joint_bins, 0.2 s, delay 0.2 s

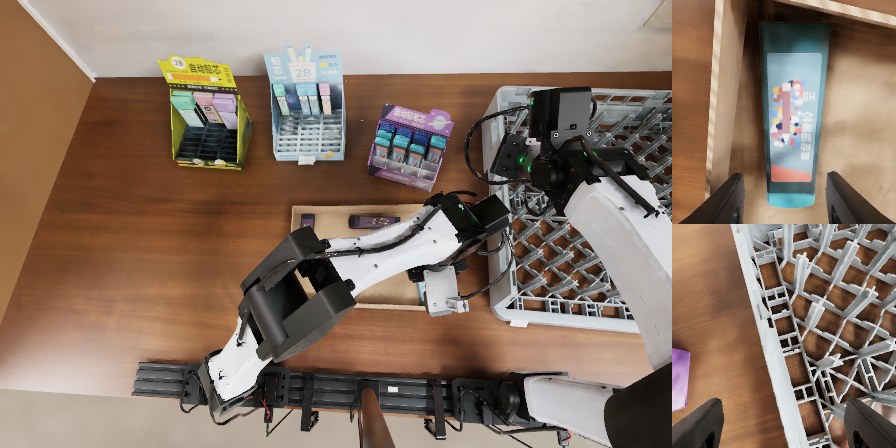R joints 5 87 68 -36 14 19, 395 -257 183, 58 -18 -80, -32 -95 -2, 61. L joints -59 126 98 -61 0 111, 231 -109 44, 2 -1 -100, -21 98 -2, 38. Camera 40 10 750, 37 9 -93, 5 -100 -7

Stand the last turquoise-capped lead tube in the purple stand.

128 128 128 128 128 128 169 128 128 128 128 128 128 100
